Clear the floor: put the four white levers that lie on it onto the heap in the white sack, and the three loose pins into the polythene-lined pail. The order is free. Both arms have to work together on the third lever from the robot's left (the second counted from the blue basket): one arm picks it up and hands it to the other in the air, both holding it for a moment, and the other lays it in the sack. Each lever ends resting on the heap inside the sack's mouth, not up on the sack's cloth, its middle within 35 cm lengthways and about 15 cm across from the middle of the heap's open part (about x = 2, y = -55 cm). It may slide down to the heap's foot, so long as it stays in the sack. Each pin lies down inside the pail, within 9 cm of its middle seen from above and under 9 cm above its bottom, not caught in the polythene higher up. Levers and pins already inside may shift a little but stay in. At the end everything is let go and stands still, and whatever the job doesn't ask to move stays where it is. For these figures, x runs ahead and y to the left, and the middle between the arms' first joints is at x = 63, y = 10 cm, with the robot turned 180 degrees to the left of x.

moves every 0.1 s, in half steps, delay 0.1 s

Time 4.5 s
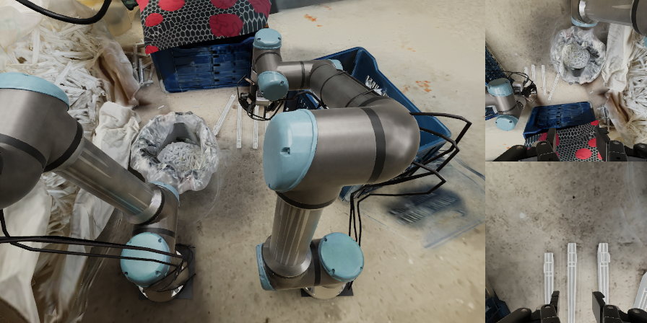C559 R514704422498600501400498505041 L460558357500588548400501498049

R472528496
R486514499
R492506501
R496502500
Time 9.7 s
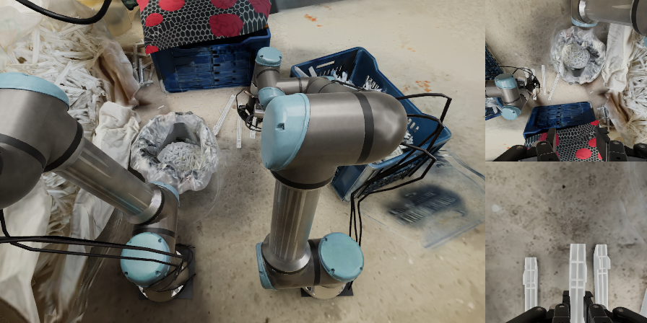C559 R511716423486599499401486504017 L460558357500588548400501498049

R454396506502494568490
R452396506502494570490
R452396506502494570490
R456402506503494566490
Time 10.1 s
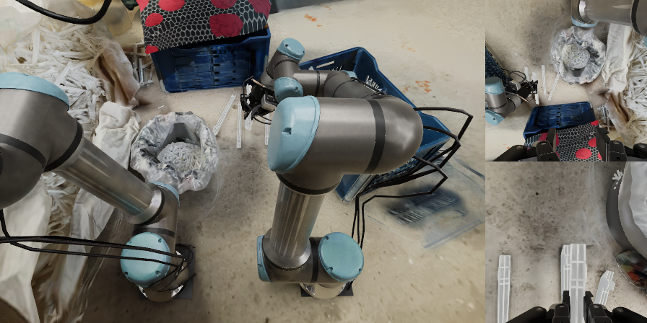C559 R506704423459591498409459502017 L460558357500588548400501498049

R458406505503496564490
R466420505502496552490
R472434504501498542490
R482454505502498528490
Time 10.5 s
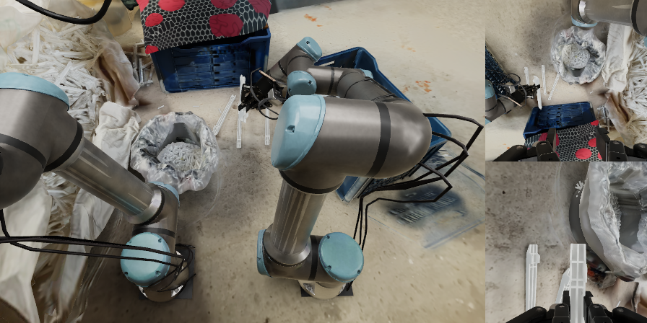C559 R500694423437577498423437499017 L460558357500588548400501498049

R490470505501500518490
R496482504501500510490
R500488502
R502492502
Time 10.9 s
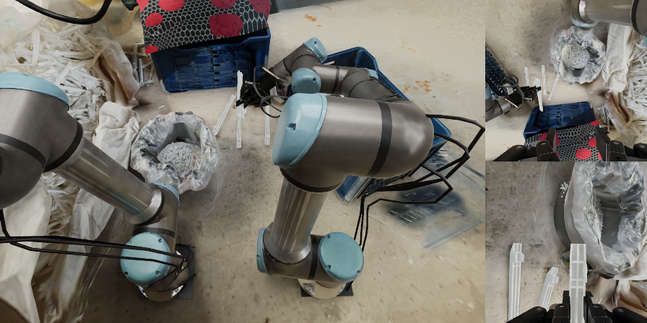C559 R498690424430571498429430499017 L460558357500588548400501498049

R502494502
R502496502
R502496502
hold
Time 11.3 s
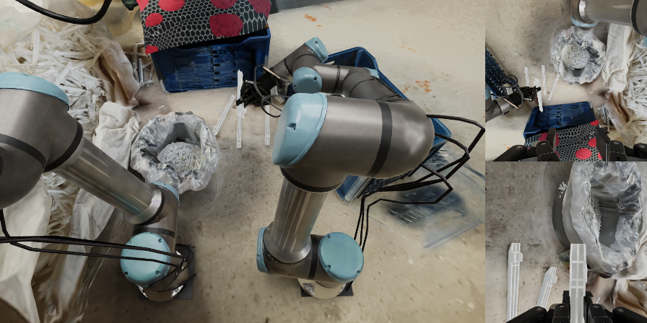C559 R499689424429571498429429499017 L460558357500588548400501498049

hold
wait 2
L502494502502502498500
L509478509505510494500
L518450523515520485500
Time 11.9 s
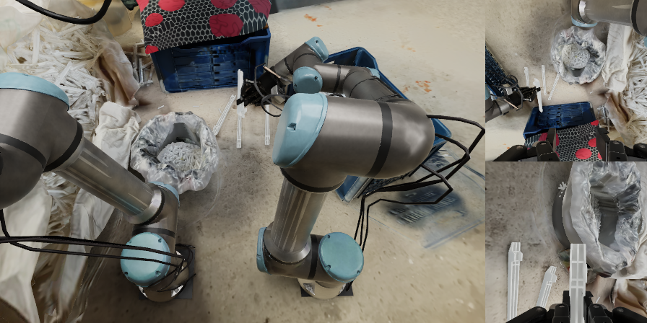C559 R499689424429571498429429499017 L460558357500588548400501498049

L527416536524532474500
L532376550535542461500
L531338562544550450500
L522304574551556440500
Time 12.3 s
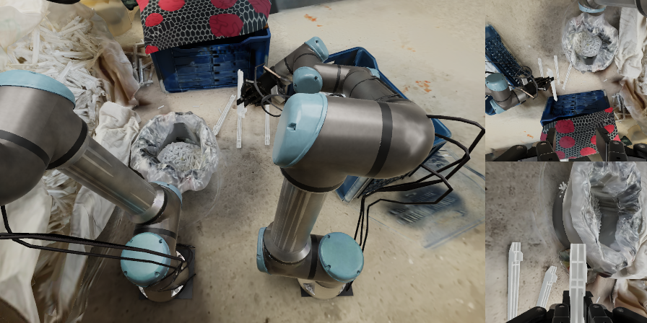C559 R499689424429571498429429499017 L462549361514583554401510510049

L501276588559556431500
L471258607564552423500
L467312587549538438500
L437314608547530434500
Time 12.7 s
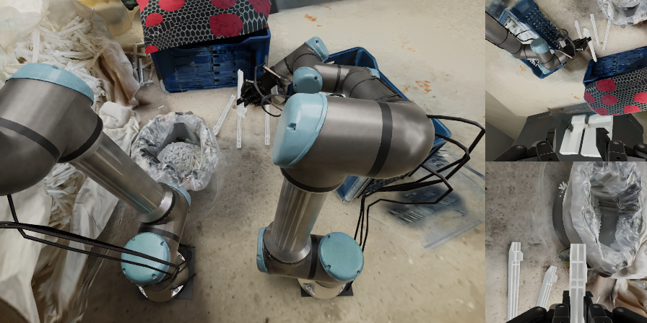C559 R499689424429571498429429499017 L464524371548560564412530538049

L401326635544522428500
L368338675540514422500
L386380650529508437500
L367416685523502436500
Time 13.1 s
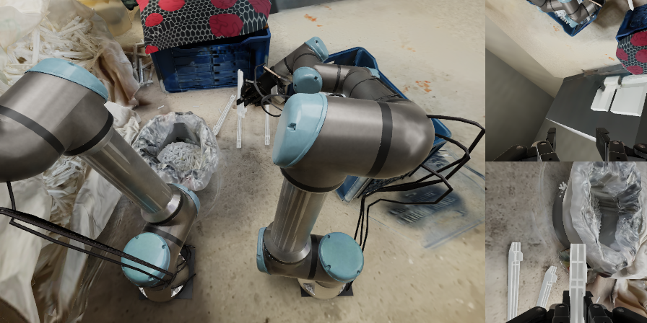C559 R499689424429571498429429499017 L454502385569530566428544554049

L356464721513494437500
L390488680508494451500
L385534718498490452500
L396590743486486455500
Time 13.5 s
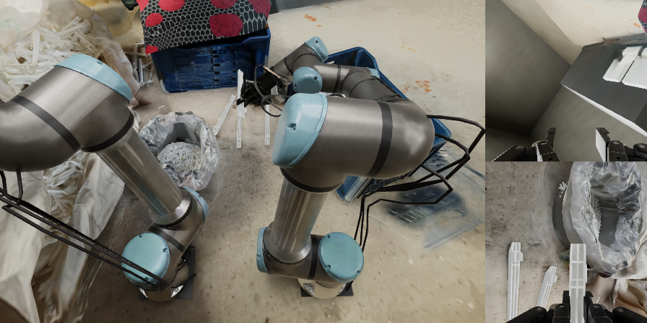C559 R499689424429571498429429499017 L438494408573507568441557558049

L422586699487488467500
L436636722477488470500
L459614664480490480500
L475658681472490482500
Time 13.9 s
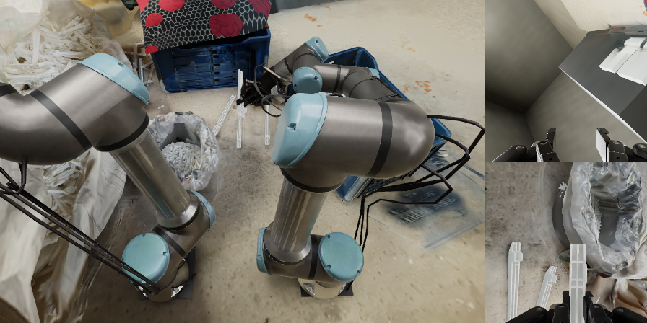C559 R499689424429571498429429499017 L427503434570499571449569552049

L490700691467492485500
L499670655471494488500
L517702653465496493500
L537712635464498497500
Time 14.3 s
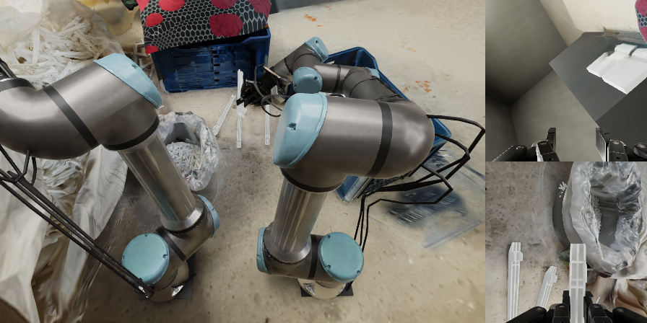C559 R499689424429571498429429499017 L424523455567502574452578541049

L548720620464500499500
L552704600466502501500
L546662570474502502500
L534608543482502503500
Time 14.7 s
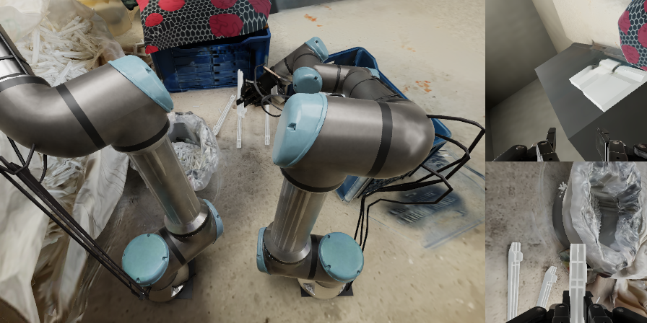C559 R499689424429571498429429499017 L429548470567512573453583529049

L522562524490502503500
L513532511
L508514503
L504506502
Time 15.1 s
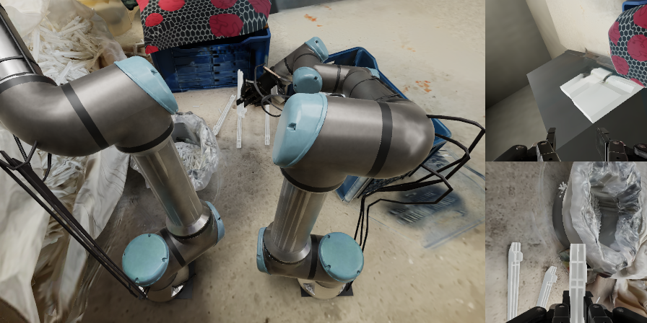C559 R499689424429571498429429499017 L432558474567517572452584525049

L502502500
hold
L511526507496500500500
L536600527484502503500
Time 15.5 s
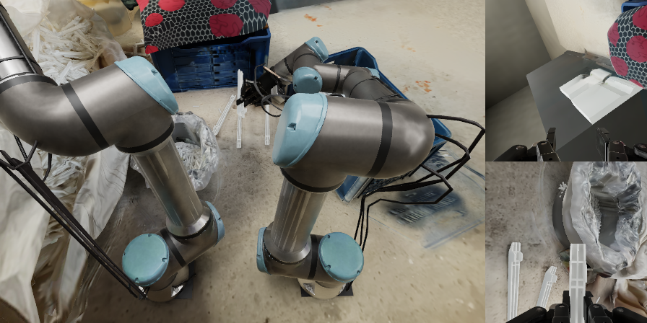C559 R499689424429571498429429499017 L432559475568517572452584525049

L582710545467508509500
L578698540469508509500
L629802532451518516500
L606740517461514513500
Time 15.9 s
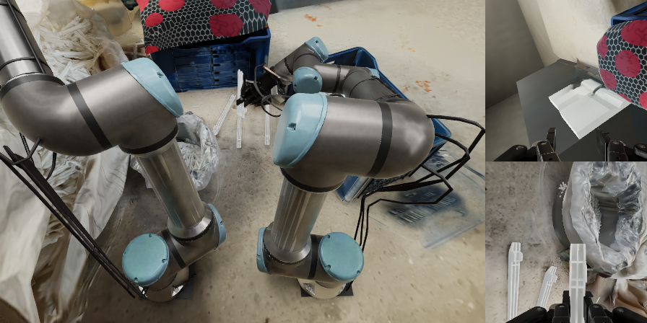C559 R499689424429571498429429499017 L439577479568526568451585517049

L659838483445528521500
L628768475457524518500
L600702474467518513500
L642776426456532522500
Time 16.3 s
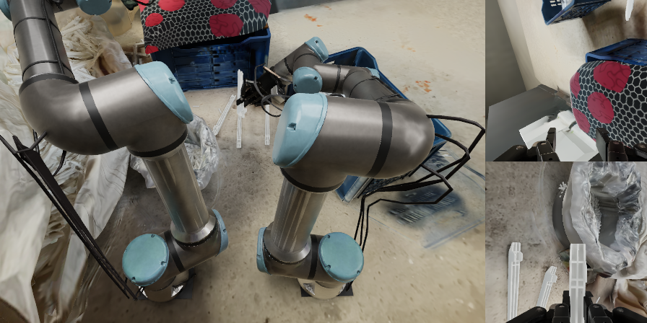C559 R499689424429571498429429499017 L454611479571543555446584505049

L613714435465526517500
L664804370450544526500
L629738387461536519500
L597678408471528514500
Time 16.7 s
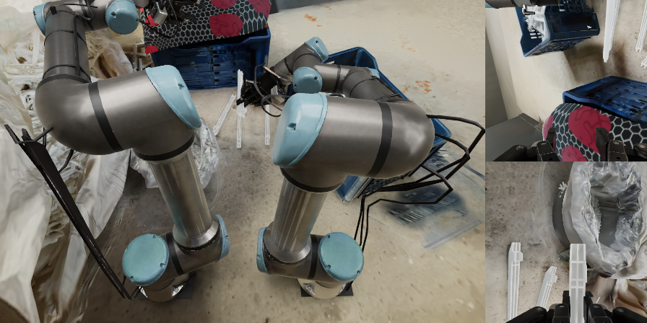C559 R499689424429571498429429499017 L470640471573556538439580499049

L615708362463538517500
L585656391473530514500
L602684353465538517500
L587660360469536515500
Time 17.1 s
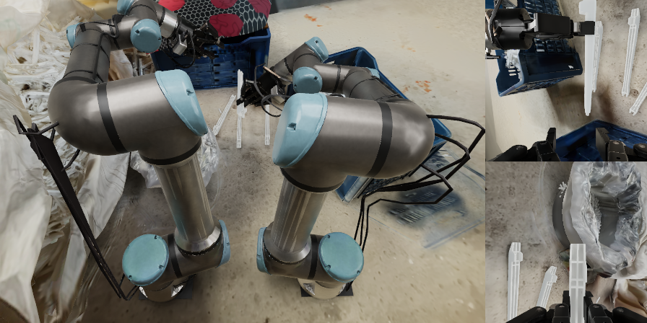C559 R499689424429571498429429499017 L483664457573566519434575497049

L565620390477528512500
L542578426485518507500
L521542458492510505500
L510520481
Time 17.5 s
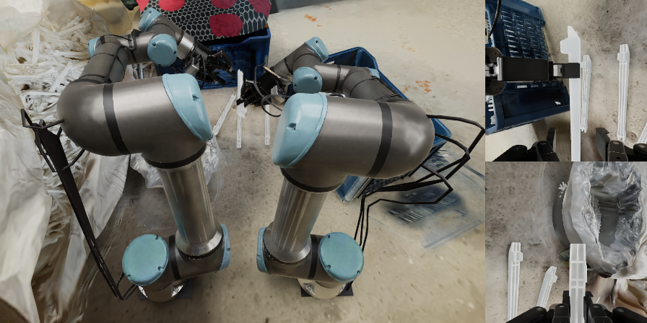C559 R499689424429571498429429499017 L492680443571571503430571498049

L503508492
L502504498
hold
hold
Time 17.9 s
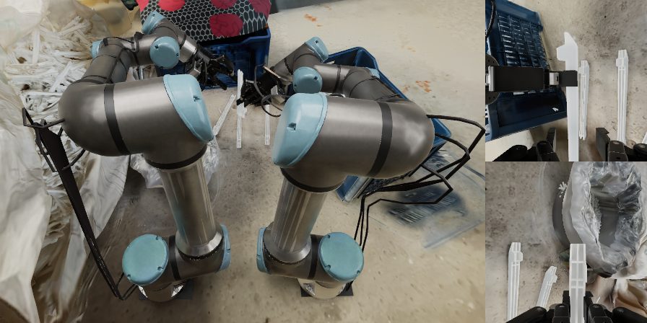C559 R499689424429571498429429499017 L493682441570571501429570498049

hold
hold
L516516503
L550552504
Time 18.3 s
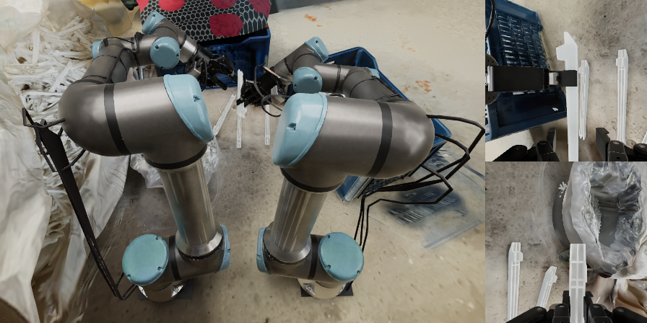C559 R499689424429571498429429499017 L493682441570571501429570498049

L568570502
L562564501
L544548498
L526528498
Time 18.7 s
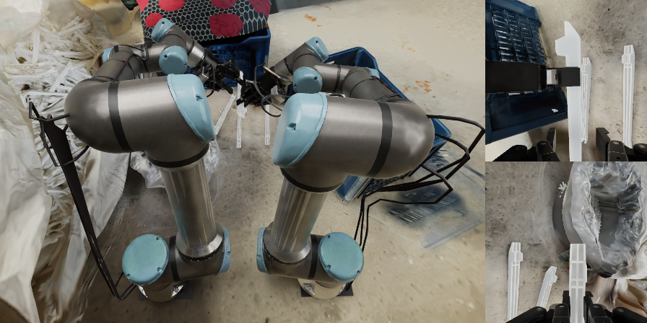C559 R499689424429571498429429499017 L499688442570571502429570498049

L514516499
L506510500
L504506500
L502504500
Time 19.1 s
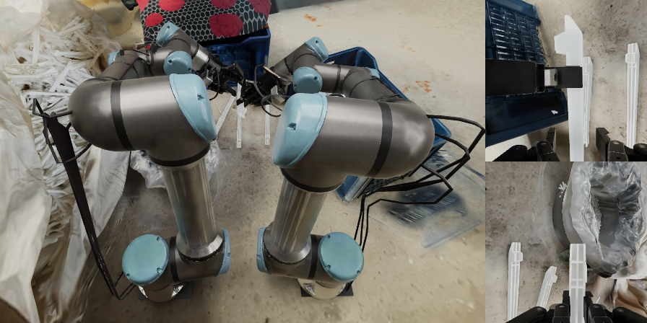C559 R499689424429571498429429499017 L501690441570571502429570498049

hold
hold
hold
L498500500500500498460
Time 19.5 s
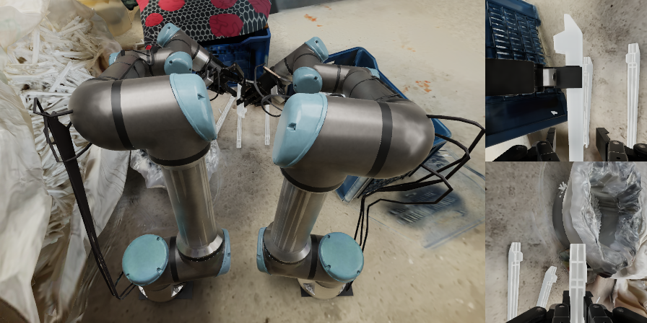C559 R499689424429571498429429499017 L501691441570571501429570498049

L498498498500500498460
L498498500500500498460
hold
L498500500500498500461
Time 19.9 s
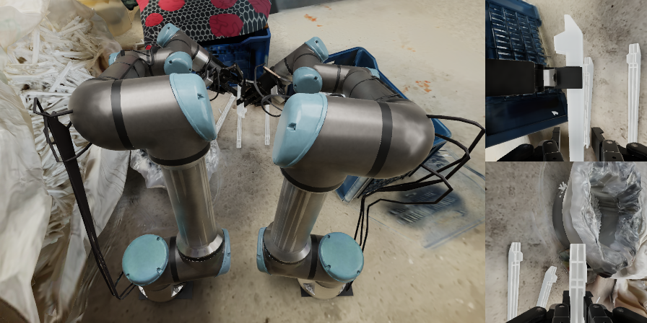C559 R499689424429571498429429499017 L501691441571571501429571498031

L498500500500500500476
L498500500500500500483
L498500500500500500483
L498498500500500502483
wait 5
R500500500500500500540
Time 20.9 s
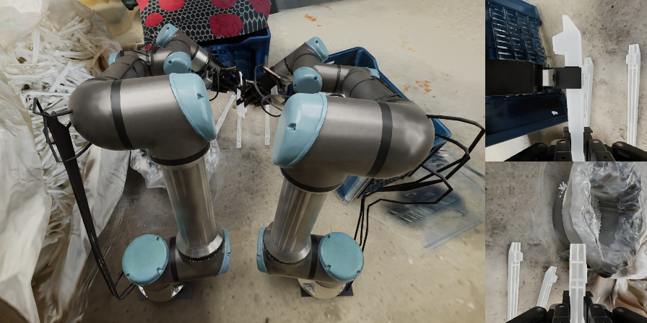C559 R499689424429571498429429499017 L501691441571571501430571497016

R500500500500500500540
R500500500500500500540
R500500500500500500540
R500500500500500500540
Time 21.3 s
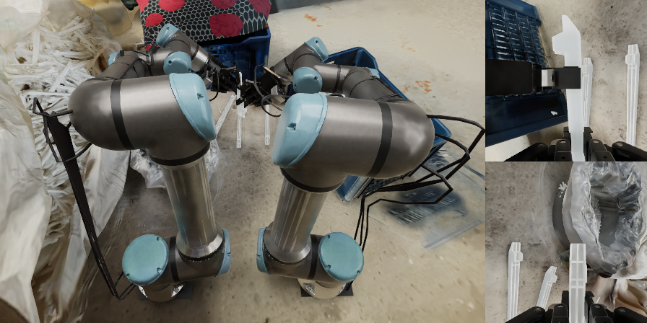C559 R499689424429571498429429499027 L501691441571571501429571497016

R500500500500500500540 L502496500
R514488497500500500538 L484484499500500504490
R528474496500500498531 L464474499501498508490
R554452494500500496530 L430454498499498516490
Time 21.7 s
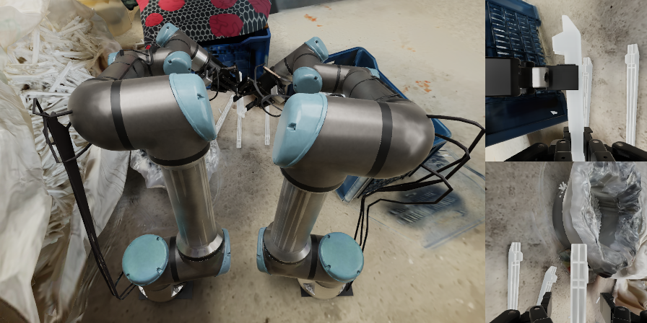C559 R499689424429571498429429499062 L500690441570571501429570498016

R574434492502500494522 L402438498500498522490
R594418490502500494507 L375422496498496526490
R605408487502500494500 L359410495498496530490
R613400487501500492500 L349404494497496532490
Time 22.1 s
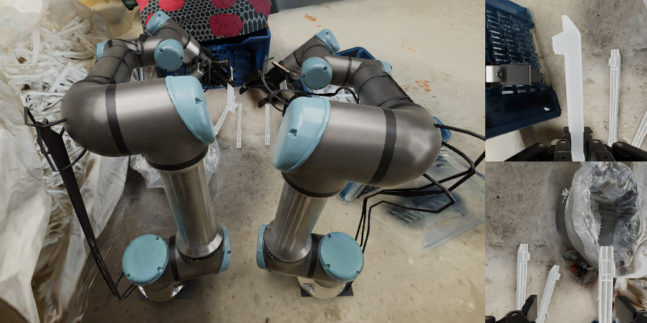C559 R507682423431572498428431498087 L490684441564577502423564497016

R617396486499500492500 L343400495497496534490
R591420489500500494500 L379424496498496526490
R591418489500500494500 L377422494498496526490
R593416486 L375420494498496528490
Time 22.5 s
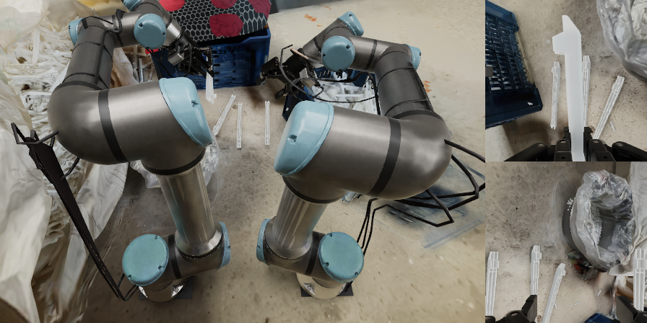C559 R520671422433574498426433498087 L473672441553584502416554495016

R603408486502500494500 L363412495496496530490
R611402485501500492500 L351406494497496532490
R615398485501500492500 L345402495497496534490
R589420489500500494500 L379424494498496526490
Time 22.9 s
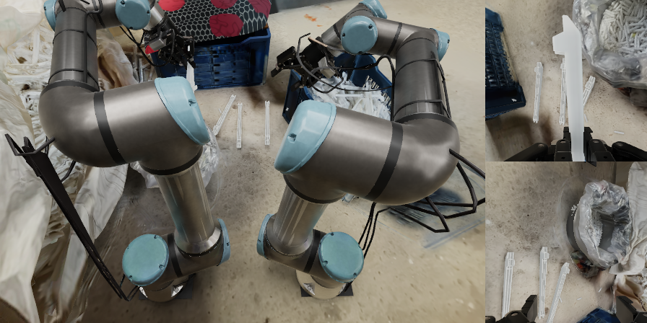C559 R532660421435576498424435498087 L457662440543590502410543493016

R591420489500500494500 L377422494498496526490
R593418488500500494500 L375422494498496528490
R603410488499500492500 L363414495496496530490
R611402487499500492500 L351408496497496532490
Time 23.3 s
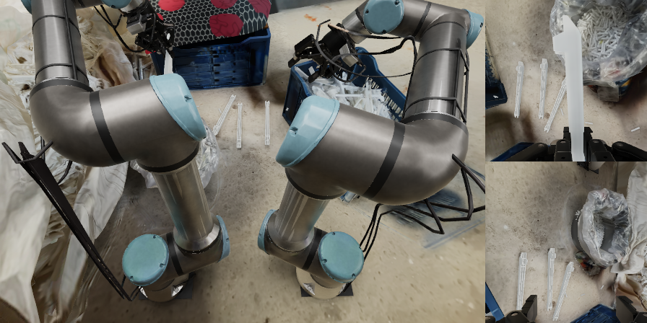C559 R543650419437577498423437498087 L442652440531595502405532491016

R617398484499500492500 L343404495497496534490
R619396484499500492500 L341402495497496534490
R591422487 L377426496496496526490
R591422489 L377426496496496526490
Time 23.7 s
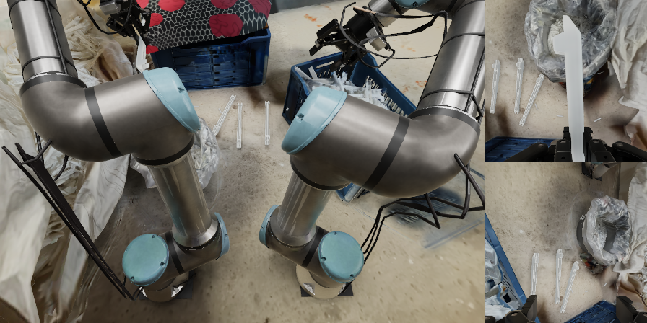C559 R557638418440580498420439498087 L424640439518598502402518490016

R585426489500500494500 L383432496496496524490
R587424489 L381430496496496524490
R577434490 L395440497498498522490
R565444491502500496500 L409450497497498518490
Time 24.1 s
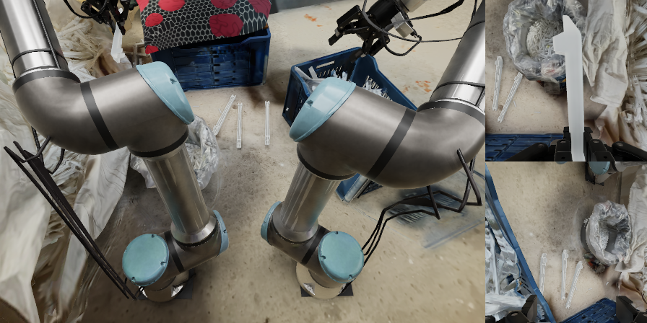C559 R567629417441581498419441498087 L410631439507600501401507488016

R546462494 L438468499499498514490
R530476496 L460482499499500508490
R516488499 L478492500
R508494499 L488500501
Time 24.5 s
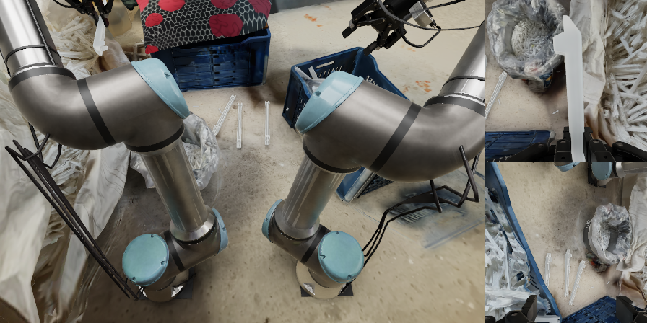C559 R573624416442582499418442498087 L401626438500600501401500487016

R504498500 L494502500
L496504502
L496506502
L498504502
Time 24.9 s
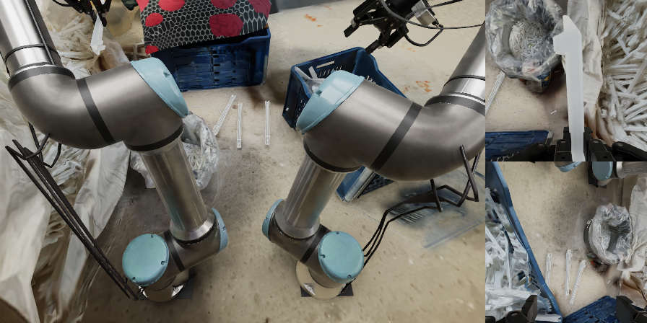C559 R574623416443582499418443497087 L400625438500600500401500487016

hold
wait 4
L492510505
L469540519500496502490
L433586536500492504490
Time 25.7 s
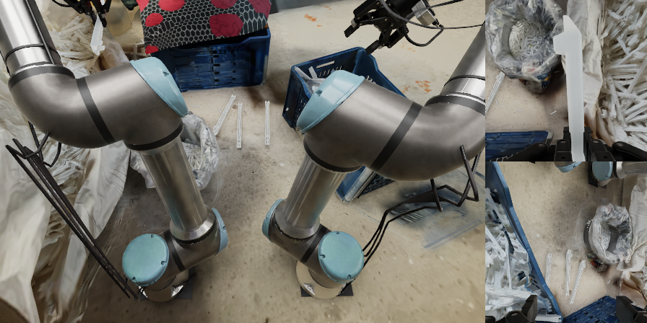C559 R574623416443582499418443498087 L400626439500600500401500487016

L394642553498488506490
L357696562497484510490
L378668550497488508490
L359702544497486510490
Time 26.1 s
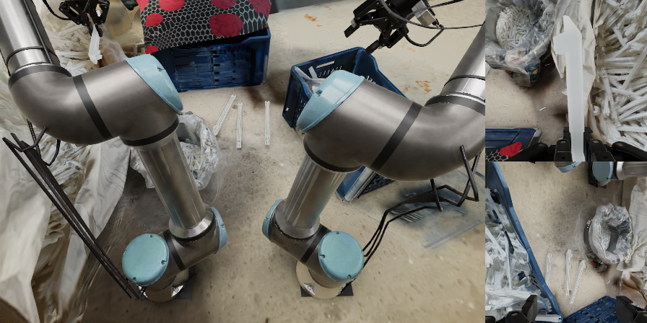C559 R574623416443582499418443498087 L389640445498600500401498483016

L348732532497484510490
L377690522499486508490
L366720511497484510490
L367734495497484510490
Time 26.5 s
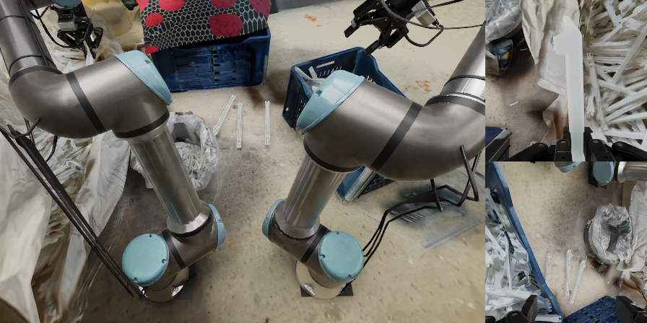C559 R574623416443582499418443498087 L373664449494600498403493478016

L395688493497486508490
L396700478497486508490
L405692470497486508490
L415680465497488508490
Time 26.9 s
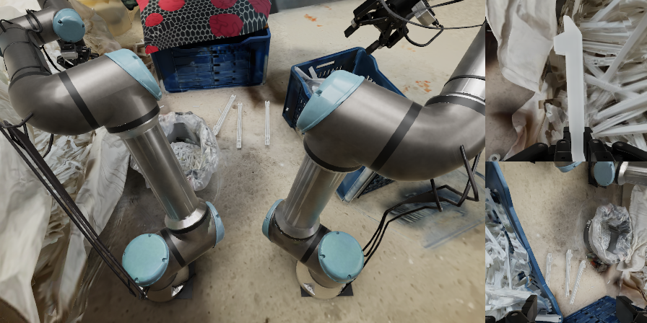C559 R574623416443582499418443498087 L359689449490599497405490472016

L433648467498490506490
L456602476498492504490
L475562484
L487534491
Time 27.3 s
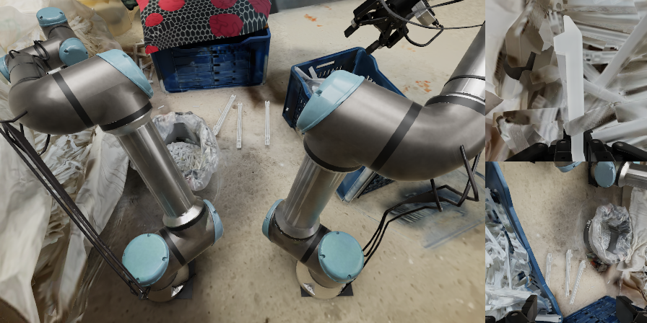C559 R574623416443582499418443498087 L350707445488599495406487468016

L494516495
L498508496
L500504498
hold
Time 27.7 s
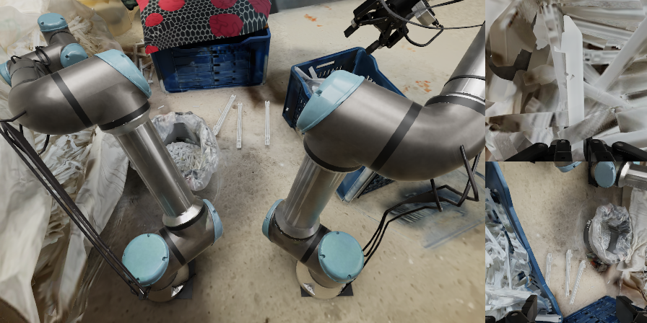C559 R574623416443582499418443498087 L349710444487599495407486467016

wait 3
L500500500
L500502500
L500504500
L500506500
L500508500
L500510500
L500510500
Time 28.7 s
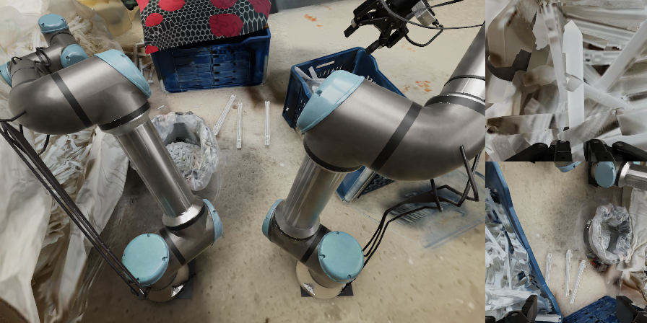C559 R574623416443582499418443498087 L349711444487599495407486467016

L500510500
L500510500
L500510502
L500510502
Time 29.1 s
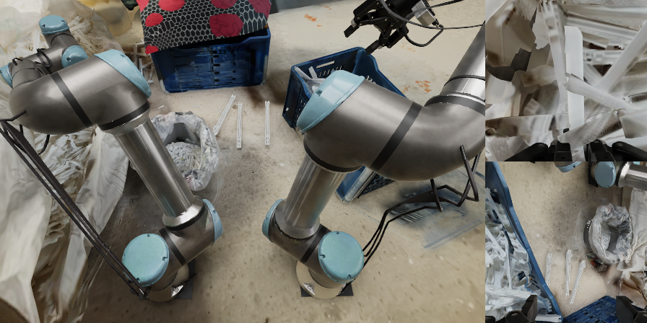C559 R574623416443582499418443498087 L349712444487599495407486467016

L500510502
L500510500
L500510500
L500500500
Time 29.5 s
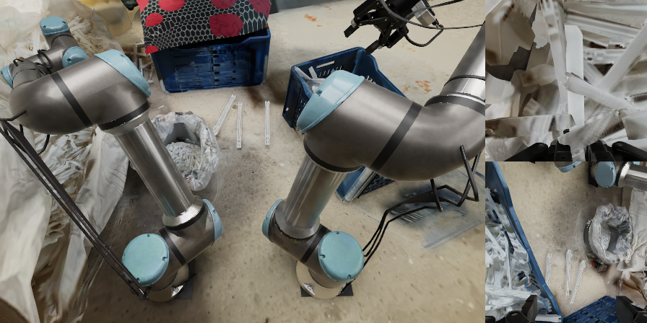C559 R574623416443582499418443498087 L349713444487599495407486467016

hold
L502498500
hold
L502498500500500500525
L500498500500500500525
